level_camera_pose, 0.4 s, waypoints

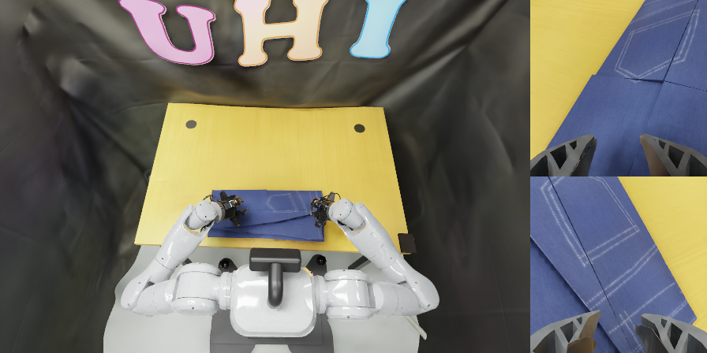R 217 1149 456, -32 84 43, 47 -26 85, 30. L -83 1155 471, 56 70 44, 45 20 -87, 31. Camera 1266, 1 88 47, 100 -1 0
R554787364468584543547474585030 L479789368556570544545520413031

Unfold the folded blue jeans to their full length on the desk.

R553793345485598516512486598030 L487794349551584516509513401030
